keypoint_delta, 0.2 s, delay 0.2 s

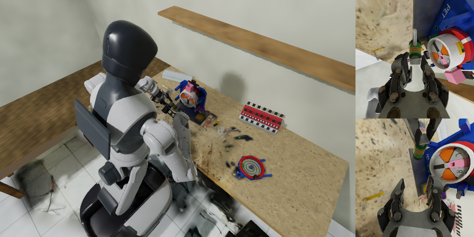R 6 1009 883, -8 59 80, 61 -61 51, 59. L -57 1001 980, 67 75 -4, 49 -40 78, 28. Camera 1164, 0 77 63, 100 0 0

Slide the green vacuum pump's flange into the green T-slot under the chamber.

R500500500503497502497502498 L509504479494502464517484512
